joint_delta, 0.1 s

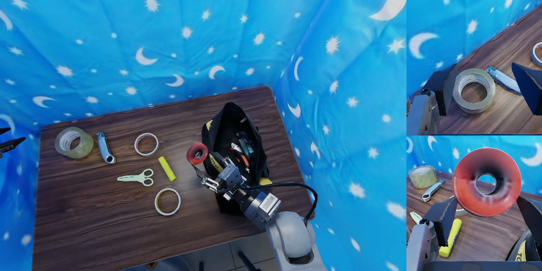R joints -150 -10 110 93 83 -3 -39, 585 -251 198, 60 76 -24, 77 -63 -7, 64. L joints 99 21 -81 -106 -113 41 -9, 590 272 267, 72 -31 -62, -39 -92 0, 60. Camera 454 -267 758, 34 3 -94, 9 -100 0

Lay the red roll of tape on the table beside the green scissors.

R516459500456414548396459 L500500500500500500500499
